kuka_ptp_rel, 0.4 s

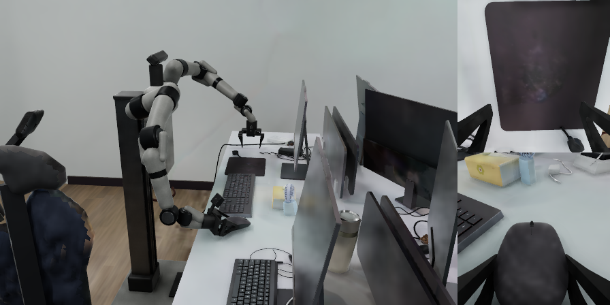R joints -25 69 -82 -67 76 -60 -31, 360 -376 29, 81 51 -30, 53 -85 -1, 64. L joints -62 69 -75 -106 5 24 -57, 396 276 120, 0 -10 -100, -100 -1 0, 89. Camera 496 -1749 822, -10 93 -34, 99 11 0

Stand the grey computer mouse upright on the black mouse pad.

R: PTP_REL {A1 -10.62, A2 6.06, A3 -7.10, A4 -11.23, A5 -8.01, A6 4.97, A7 6.00}
R: GRIP(35.7)
L: PTP_REL {A1 0.89, A2 1.97, A3 0.94, A4 -1.42, A5 4.90, A6 -3.78, A7 1.32}
L: GRIP(89.9)
